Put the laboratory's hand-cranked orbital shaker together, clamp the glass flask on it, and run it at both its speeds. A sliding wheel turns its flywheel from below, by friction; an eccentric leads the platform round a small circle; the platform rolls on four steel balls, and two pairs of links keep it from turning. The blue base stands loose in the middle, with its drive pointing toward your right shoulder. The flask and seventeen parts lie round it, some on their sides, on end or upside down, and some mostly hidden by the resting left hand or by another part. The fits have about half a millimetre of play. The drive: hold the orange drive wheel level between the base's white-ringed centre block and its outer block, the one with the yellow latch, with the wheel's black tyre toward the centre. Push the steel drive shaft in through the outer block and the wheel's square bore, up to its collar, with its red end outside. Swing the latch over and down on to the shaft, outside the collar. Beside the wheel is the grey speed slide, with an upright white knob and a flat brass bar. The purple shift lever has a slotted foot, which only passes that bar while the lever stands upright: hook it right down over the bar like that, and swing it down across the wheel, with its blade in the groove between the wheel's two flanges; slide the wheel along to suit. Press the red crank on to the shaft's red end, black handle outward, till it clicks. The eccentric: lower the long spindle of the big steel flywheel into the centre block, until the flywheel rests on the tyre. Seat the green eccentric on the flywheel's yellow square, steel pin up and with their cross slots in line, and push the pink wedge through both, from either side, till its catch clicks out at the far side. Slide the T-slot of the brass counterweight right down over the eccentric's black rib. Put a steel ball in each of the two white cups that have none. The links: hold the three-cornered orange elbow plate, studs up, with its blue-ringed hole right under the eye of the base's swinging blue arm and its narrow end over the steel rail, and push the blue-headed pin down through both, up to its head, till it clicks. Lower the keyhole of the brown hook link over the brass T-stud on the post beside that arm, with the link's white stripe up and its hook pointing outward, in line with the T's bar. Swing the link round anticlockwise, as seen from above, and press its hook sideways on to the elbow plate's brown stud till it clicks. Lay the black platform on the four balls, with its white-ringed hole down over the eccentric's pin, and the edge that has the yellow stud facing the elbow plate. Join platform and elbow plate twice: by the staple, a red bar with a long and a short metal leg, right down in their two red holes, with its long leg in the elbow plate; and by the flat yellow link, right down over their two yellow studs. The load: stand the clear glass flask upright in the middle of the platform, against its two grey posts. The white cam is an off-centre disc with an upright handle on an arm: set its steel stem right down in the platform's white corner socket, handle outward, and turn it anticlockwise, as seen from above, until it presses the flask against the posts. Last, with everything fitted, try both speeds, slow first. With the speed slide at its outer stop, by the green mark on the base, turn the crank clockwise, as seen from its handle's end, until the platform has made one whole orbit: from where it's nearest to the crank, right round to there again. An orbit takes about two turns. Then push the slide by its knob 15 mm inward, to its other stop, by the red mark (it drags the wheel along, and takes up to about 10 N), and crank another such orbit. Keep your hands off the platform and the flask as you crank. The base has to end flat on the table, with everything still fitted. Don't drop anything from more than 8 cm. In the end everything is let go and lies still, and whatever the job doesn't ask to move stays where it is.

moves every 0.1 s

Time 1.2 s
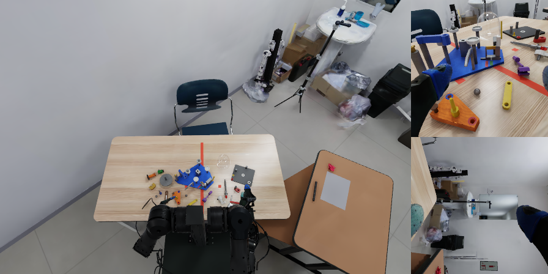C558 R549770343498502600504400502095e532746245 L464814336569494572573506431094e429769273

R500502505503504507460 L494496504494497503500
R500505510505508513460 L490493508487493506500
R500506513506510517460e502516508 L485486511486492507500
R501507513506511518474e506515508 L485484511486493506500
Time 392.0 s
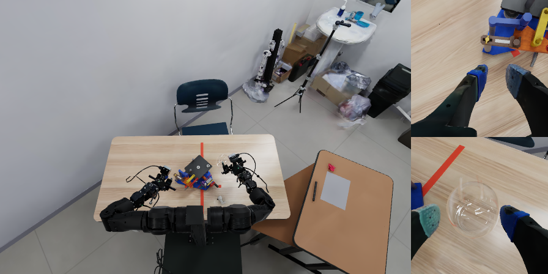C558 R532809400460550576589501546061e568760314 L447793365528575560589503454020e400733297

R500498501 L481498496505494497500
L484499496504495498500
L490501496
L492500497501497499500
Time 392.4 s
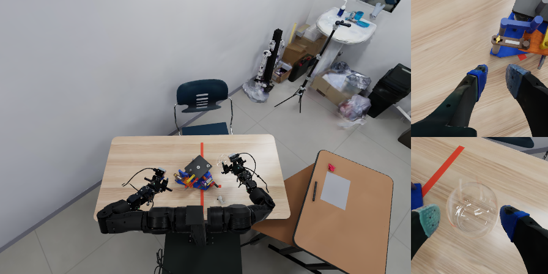C558 R532809401460550577589501546061e568760314 L443791364528570565591502459020e399727294

L492498499503497498500
L491498498504496498500
L490499498504496498500
L491499497503496498500
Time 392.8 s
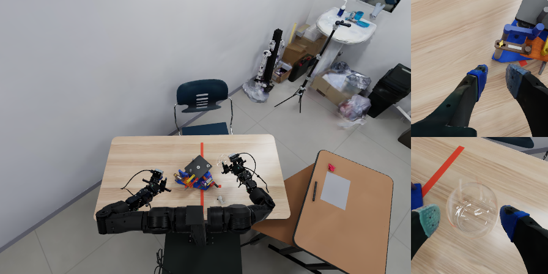C558 R532809401460550577589501546061e568760314 L441790364528565571593500463020e399725293

L492500498502497499500
L495500498
L497501499
hold
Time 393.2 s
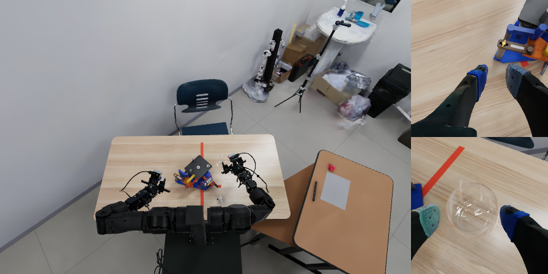C558 R532809401460550577589501546061e568760314 L439790363527564572594500465020e399723293

hold
hold
R496504506500500500489
R493507511500499500489
R491508512500499500493
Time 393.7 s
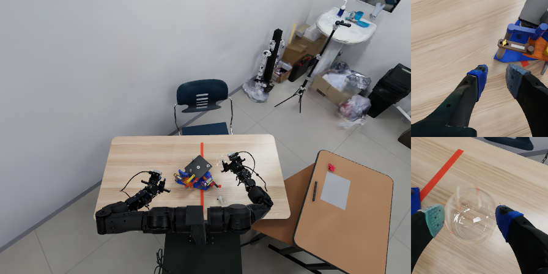C558 R531809404459549577589500546051e566761316 L439790363527564572594500465020e399723293

R494508508
R495507506
R496506505
R496506505
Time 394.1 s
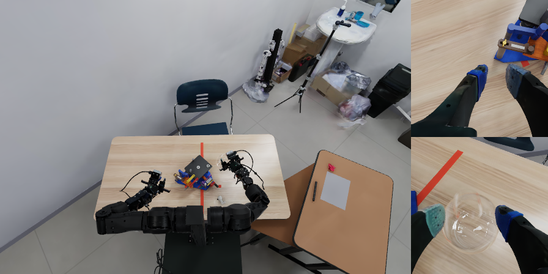C558 R529811407460549577589500546051e563762319 L439790363527564572594500465020e399723293

R497506505
R497505504
R497504504
R497504503
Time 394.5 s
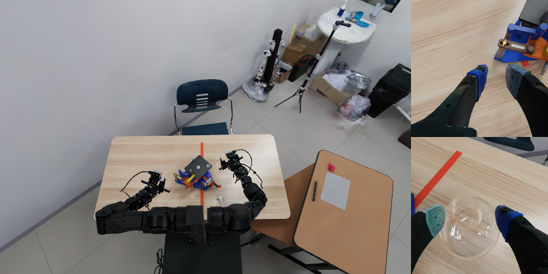C558 R528812409460549577589500546051e561762321 L439790363527564572594500465020e399723293

R498504501500500500474
R499502500500500500474
R500502499499500500485
R500502499499500500492
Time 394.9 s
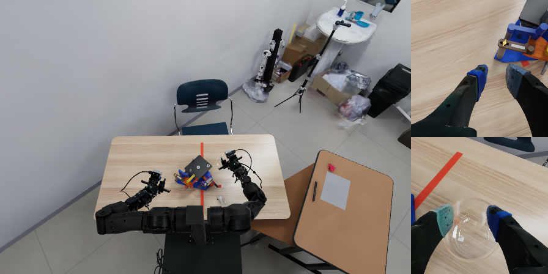C558 R528813409459549577589500546033e560763321 L439790363527564572594500465020e399723293

R500502499500500500492
R500502500500500500492
R500502499
hold
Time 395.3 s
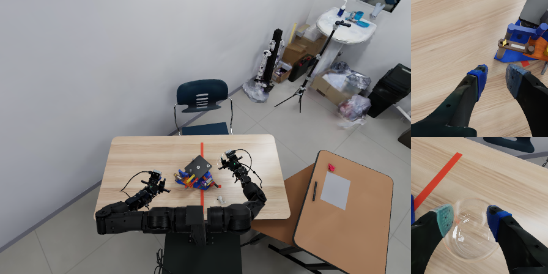C558 R528813409460548578589500546033e561762321 L439790363527564572594500465020e399723293

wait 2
R502487502499501500490
R504473504
R493462516
R483454530504500502490
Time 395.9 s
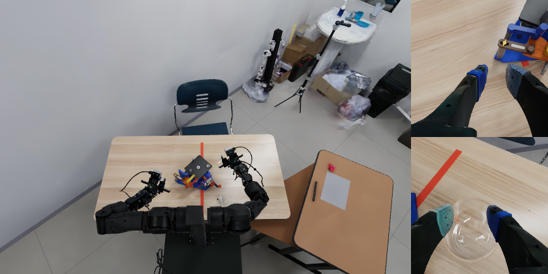C558 R527807411461554575589499546033e562760322 L439790363527564572594500465020e399723293

R470450528505499503490
R466451520504498503490
R465454509503499502490
R462452503503499502490
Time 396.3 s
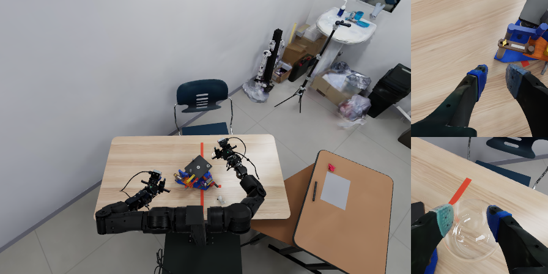C558 R516792416461553575588499547033e559758328 L439790363527564572594500465020e399723293

R458455492503498503490
R457458486504498503490e490506502
R462468480503498502490e490509498
R467476477503498503490
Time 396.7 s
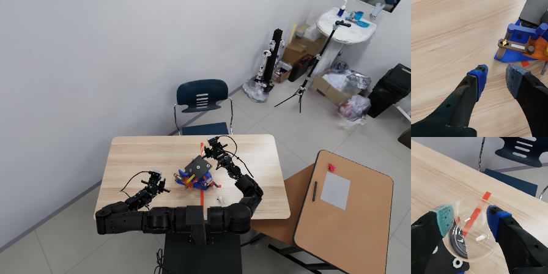C558 R501779410458551575587500549033e556759329 L439790363527564572594500465020e399723293

R475485478
R478489477
R480492477
R483493479
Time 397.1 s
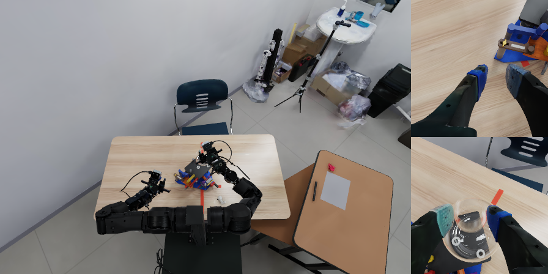C558 R494777400458551575587500549033e555761327 L439790363527564572594500465020e399723293

R487495483
R491495489
R494498494
R495501496
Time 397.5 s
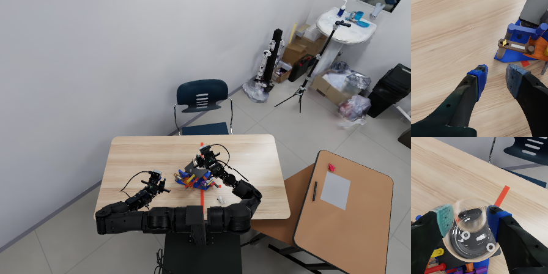C558 R491778396457552574587500549033e555763326 L439790363527564572594500465020e399723293

R495502496
R495501497
R495500498
R495499498
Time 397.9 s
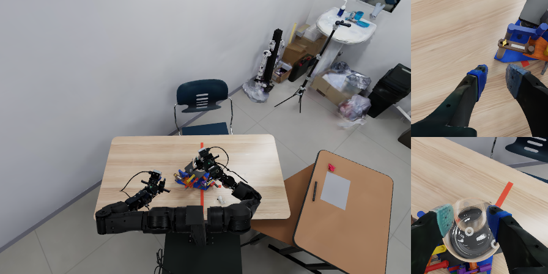C558 R490781394457552574587501550033e555764324 L439790363527564572594500465020e399723293

R495499498
R496498499
R498496501
R499494502
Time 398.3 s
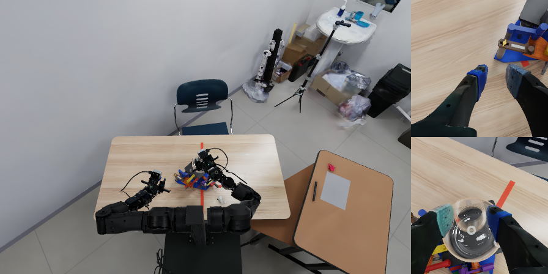C558 R489783393457552574587501550033e555765324 L439790363527564572594500465020e399723293

R499494503
R499493503
R499493503
R499495502
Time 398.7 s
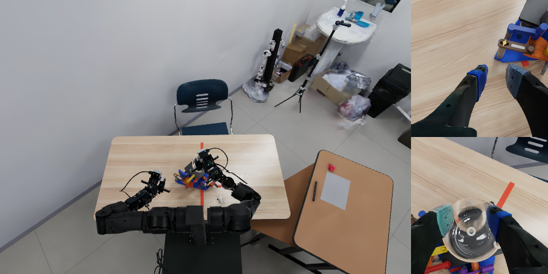C558 R489782393457551574587501550033e555765324 L439790363527564572594500465020e399723293

R499496501
R499497501
hold
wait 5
R499503501
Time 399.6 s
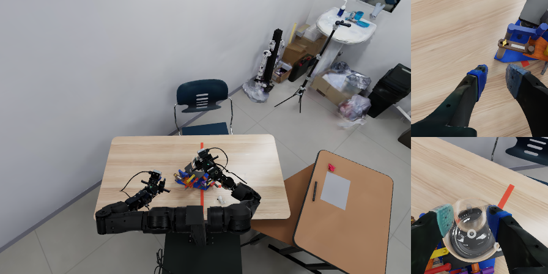C558 R488781393457550575587501550033e554765324 L439790363527564572594500465020e399723293

R498506501
R498508500
R497510498500501500490
R496511498
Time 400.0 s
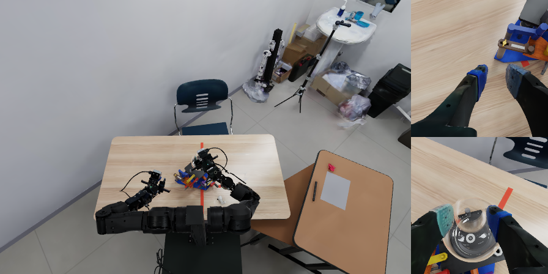C558 R488781395457547577588500548033e553765324 L439790363527564572594500465020e399723293

R496510498
R498511498
R498511498
R498512497
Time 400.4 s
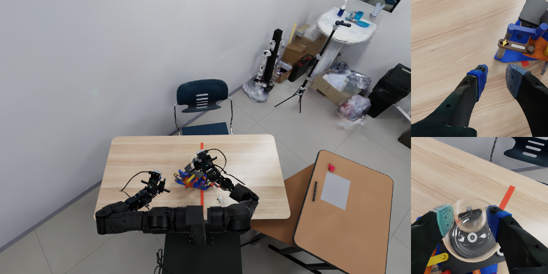C558 R487785395458548577588501548033e552767323 L439790363527564572594500465020e399723293

R498510497e495506494
R497509498e494506495
R495508498
R496508497
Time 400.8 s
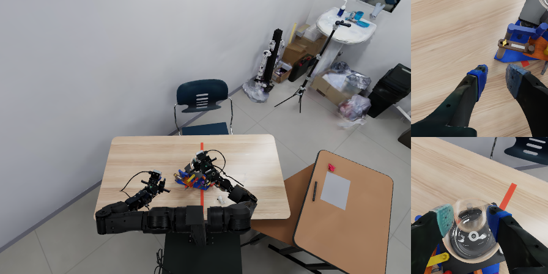C558 R486787394458549577588501547033e551768322 L439790363527564572594500465020e399723293

R497507497
R497507497
R497506498
R497506498
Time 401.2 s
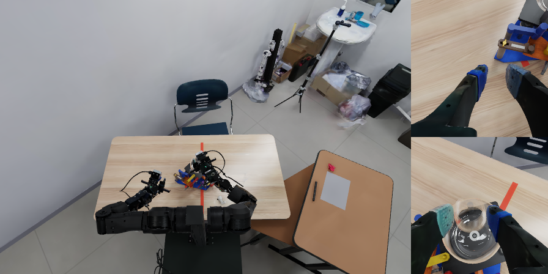C558 R486788394458549577588501547033e550768322 L439790363527564572594500465020e399723293

R497506498
R497505497
R498505497
R499504497
R498504497
R498504497
R499504498
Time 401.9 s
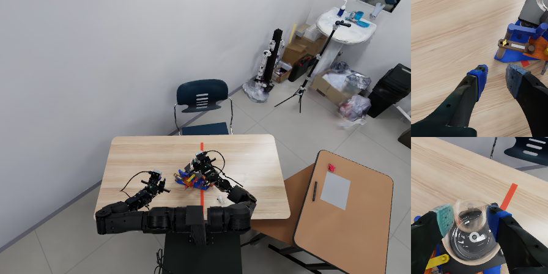C558 R485788395458548577588500547033e550769322 L439790363527564572594500465020e399723293

R499503498
R499503498
R499503499
R500502499
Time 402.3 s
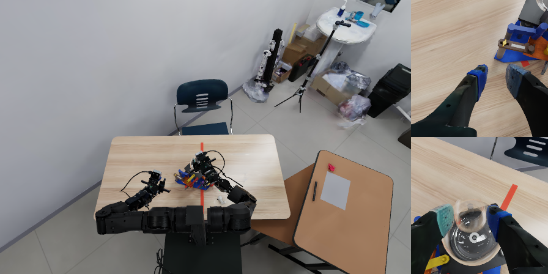C558 R485788395458547577588500548033e550769321 L439790363527564572594500465020e399723293

R500502499
R501502499
R501502499
hold
R501500500500500500522
R501498501501501501522
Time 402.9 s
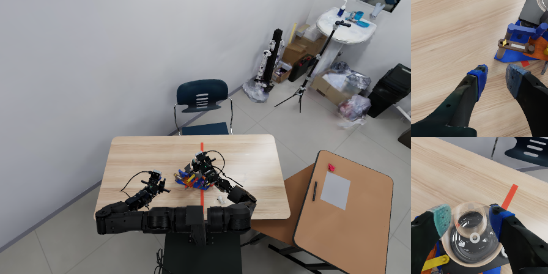C558 R485789394458547577588500548045e550769321 L439790363527564572594500465020e399723293

R501498501501501501516
R501498501
R501498501
R501498501
R501498501
R500498501
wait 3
R508493490499500499500
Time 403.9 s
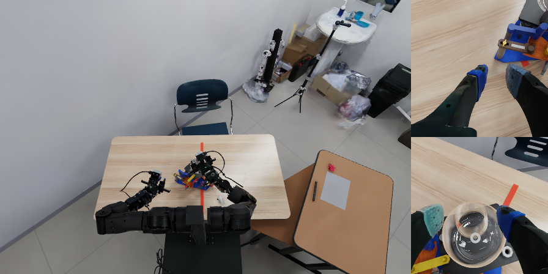C558 R485788394457547577588501548054e551769320 L439790363527564572594500465020e399723293

R515488478
R518493472494503502500
R518501471489506506500
R519506471486507508500e508507472
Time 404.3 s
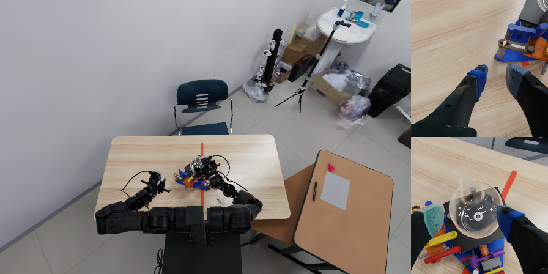C558 R492786384459552575590509542054e557768315 L439790363527564572594500465020e399723293

R521510470485508508500e507508467
R522513471486508508486
R524514471486508507486
R518511480490505504491
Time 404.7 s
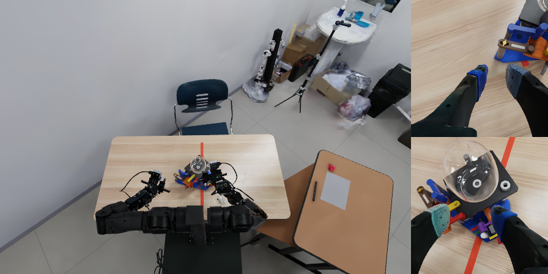C558 R500790373461561569592525529041e561770303 L439790363527564572594500465020e399723293

R517511481491505505500e502502472
R521514478490506506500e502501465
R518515478490505505500
R517514478490505505500
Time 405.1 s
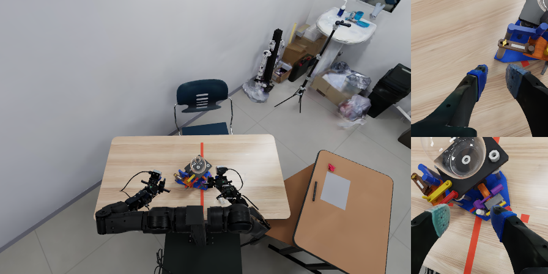C558 R508795365461567563592536518041e562769292 L439790363527564572594500465020e399723293

R521516477489506506500
R519515479490505505500
R519516480490505504500e499494473
R520517478489506506500e497493472
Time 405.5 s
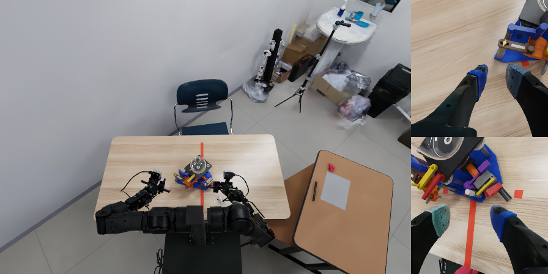C558 R515800358461572557590544506041e565766283 L439790363527564572594500465020e399723293

R518517479490506506500
R519519480489506505500
R520521479488507506500
R518519482490506504500
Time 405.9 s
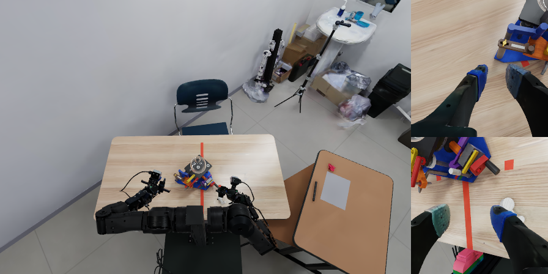C558 R522807349459577550585551491041e564763275 L439790363527564572594500465020e399723293

R518520482490506504500
R519522480488507506500
R516518484490505504500
R514519485490506505500
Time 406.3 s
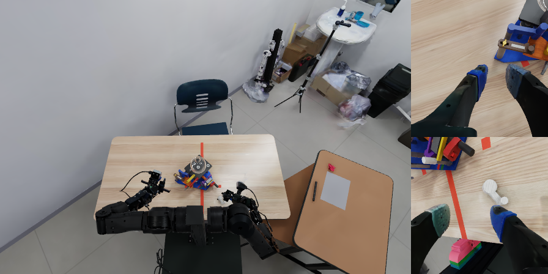C558 R528814344458580543580555477041e564761271 L439790363527564572594500465020e399723293

R513521484488507508500e487506493
R512519486490505505500e485508493
R508516490491506505500
R507516491490506505500
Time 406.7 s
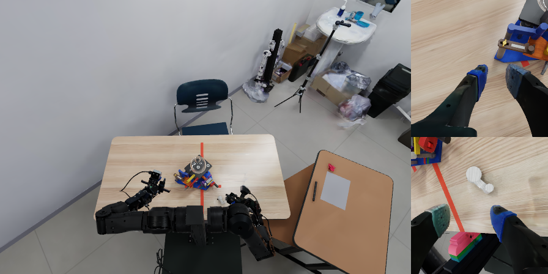C558 R532821338454582535574557464041e560763269 L439790363527564572594500465020e399723293

R507516491490506505500
R502513497494504504500e485512503
R498512500496502503500e482514503
R496511502498502502500
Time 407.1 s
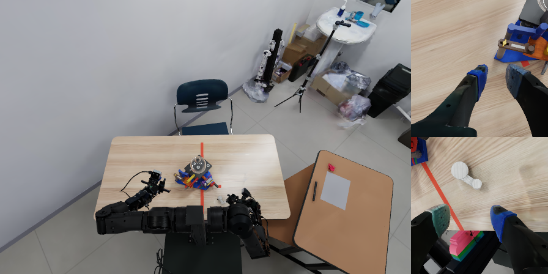C558 R532826337452582531569557455041e556766270 L439790363527564572594500465020e399723293

R498509501498501501500
R497508500
R497508501498501501500
R496508500e489508504
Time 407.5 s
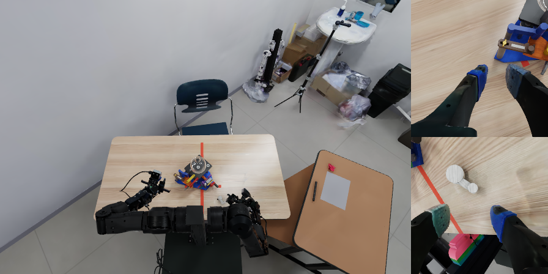C558 R532829337452583530568556452041e555767271 L439790363527564572594500465020e399723293

R497507500498501501500e489508503
R497504500
R501501501
hold
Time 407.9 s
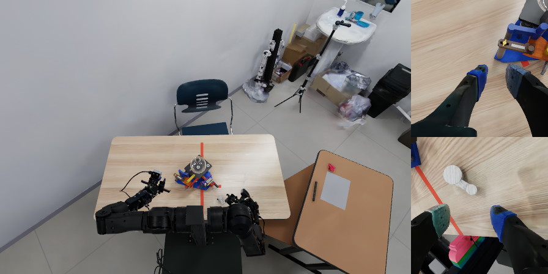C558 R531830337451583529567556451041e553769272 L439790363527564572594500465020e399723293

hold
hold
hold
hold
R496507503500499500488
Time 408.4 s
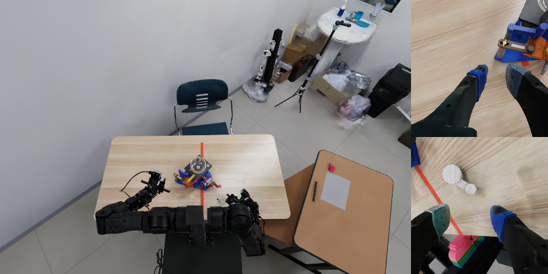C558 R531830337452583529567556451039e552769272 L439790363527564572594500465020e399723293

R492513506500499500488
R491513506500499500493
R493510505
R495508504
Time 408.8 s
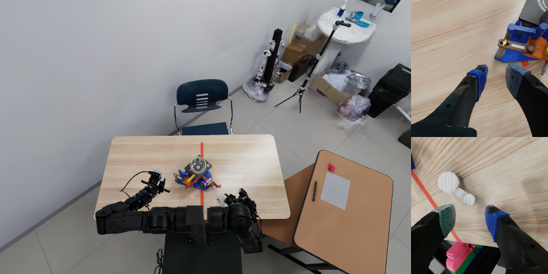C558 R529835339451583528567556451030e551771275 L439790363527564572594500465020e399723293

R495507503
R495507502
R495507503
R496505502
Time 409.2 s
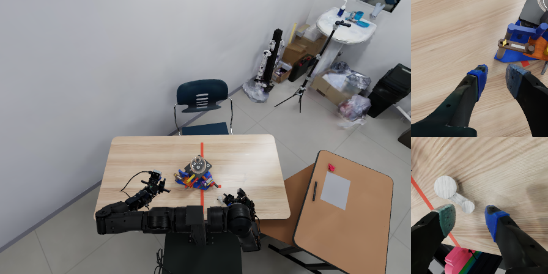C558 R527837340451583528567556451030e550772276 L439790363527564572594500465020e399723293

R497504502
R497504502
R497503501501499500471
R499502500500499500471
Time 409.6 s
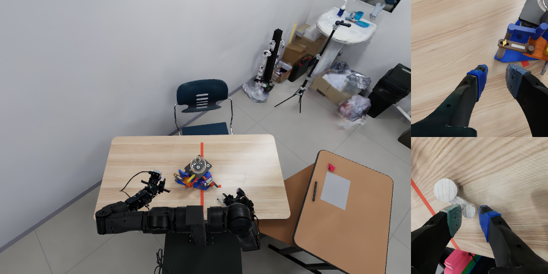C558 R526838341451583528567556452015e549773277 L439790363527564572594500465020e399723293

R500501499500500500484
R500501500500500500488
R500501499500500500488
R500501500500500500488
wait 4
R502489496499499498490
R504477493499498497490
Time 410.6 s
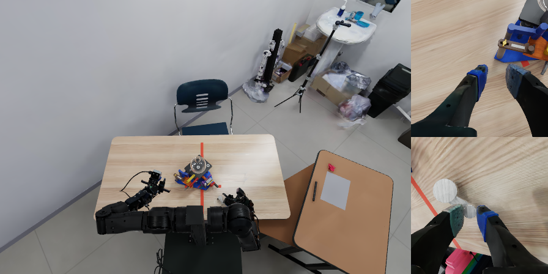C558 R526836340452583527568555452013e550773277 L439790363527564572594500465020e399723293

R499468507505492495490
R495468521509487493490
R491468530511485492490
R490469530511485492490
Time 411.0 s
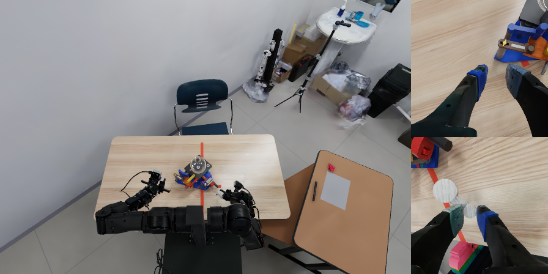C558 R525825347455585528580552469013e554772280 L439790363527564572594500465020e399723293

R491470530511485491490
R491469532510485491490
R490469534510484491490
R490470536510485491490
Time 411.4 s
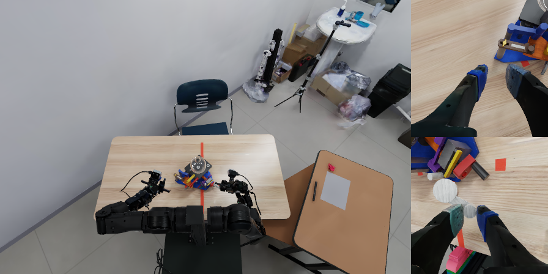C558 R521814359460586530590544493013e557772292 L439790363527564572594500465020e399723293

R490473537510485491490
R490474537510485491490
R492478536509486490490
R492480534508486491490
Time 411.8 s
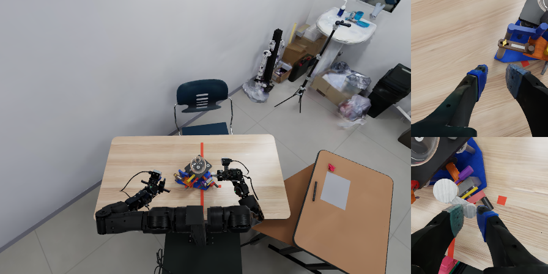C558 R517805373465587534594531516013e557771308 L439790363527564572594500465020e399723293

R494487522506491495490e504489526
R493488522506491494490e504488525
R494489526507488491490
R492487532509485491490
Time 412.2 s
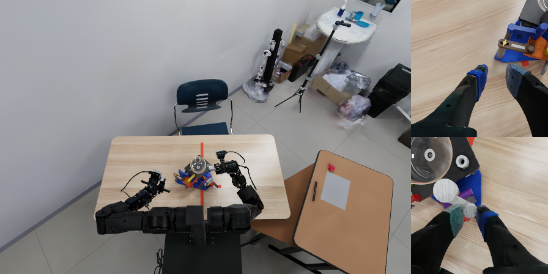C558 R515800383468588536592520534013e556767318 L439790363527564572594500465020e399723293

R492491528508486492490
R495495517505492495490
R496497514506492495490
R496500514506490494490e501491511
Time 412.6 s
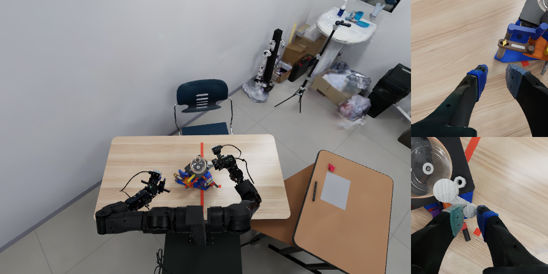C558 R513799391471587539588508548013e554764324 L439790363527564572594500465020e399723293

R495500513506491495490e501491511
R498503508504495496490
R500507504502497498490
R500508502
